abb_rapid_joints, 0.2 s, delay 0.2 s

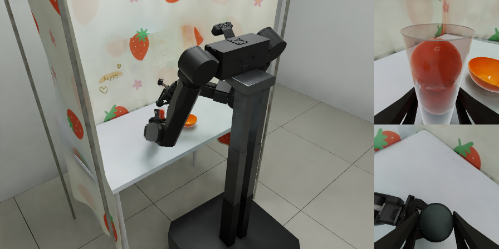R joints -24 -1 37 -77 -16 17 48, 574 114 211, 44 62 -65, 81 -59 -1, 47. L joints 15 -15 -20 49 -2 -37 28, 572 111 88, 65 -74 -15, -75 -66 1, 46. Torso joints 0. Base. Camera -768 884 1104, 67 -48 -56, -58 -81 0
T_ROB_R: MoveAbsJ [-23.9,-1.4,36.9,-77.3,-16.0,17.4,48.3], vmax, fine, tool0;
T_ROB_R: g_MoveTo 46.8;
T_ROB_L: MoveAbsJ [15.2,-14.9,-20.0,49.4,-2.1,-36.8,28.0], vmax, fine, tool0;
T_ROB_L: g_MoveTo 45.6;
Set_torso [0.0];
Set_base [0.0,0.0,0.0];

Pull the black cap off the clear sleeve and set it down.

T_ROB_R: MoveAbsJ [-23.9,-1.1,37.1,-77.5,-16.0,17.4,48.3], vmax, fine, tool0;
T_ROB_R: g_MoveTo 1.2;
T_ROB_L: MoveAbsJ [15.4,-14.9,-20.0,49.4,-2.1,-36.9,28.0], vmax, fine, tool0;
T_ROB_L: g_MoveTo 0.0;
Set_base [-0.1,0.1,0.0];
